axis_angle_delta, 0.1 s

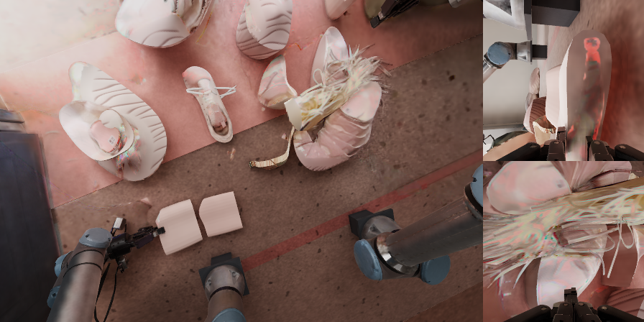R 756 -324 239, -18 37 -91, 0 93 38, 0. L 259 513 50, 0 -97 -26, 0 26 -97, 21. Camera 547 210 795, -15 -9 -98, -25 -96 12

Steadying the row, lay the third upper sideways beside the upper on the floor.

right position: 0.0 0.0 0.0
left position: 0.0 0.0 0.0; rotation: 0.42 0.33 -0.84 0.1; gripper: 0.5
